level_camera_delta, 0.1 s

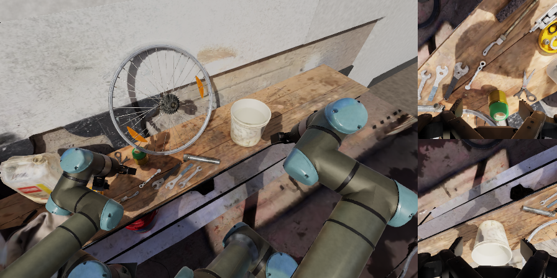R 285 560 452, -1 88 48, -100 2 -5, 87. L -359 779 460, 7 90 43, -98 0 17, 87. Camera 980, 1 77 63, 100 -1 0

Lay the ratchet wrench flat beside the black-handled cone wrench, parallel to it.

done
